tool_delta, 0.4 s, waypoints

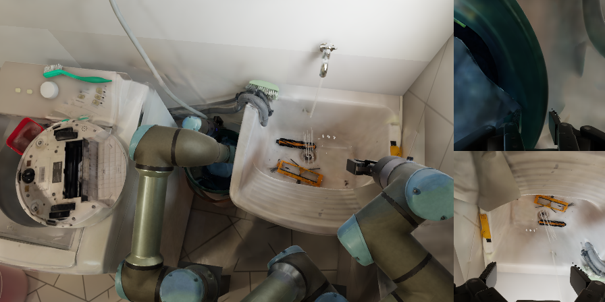R 278 781 253, 6 88 46, -99 -1 13, 88. L -177 1436 660, 33 89 31, 11 -36 93, 37. Camera 1929, -10 93 36, 99 11 0

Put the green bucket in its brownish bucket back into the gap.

R500500500500500500501 L492486398500500500499
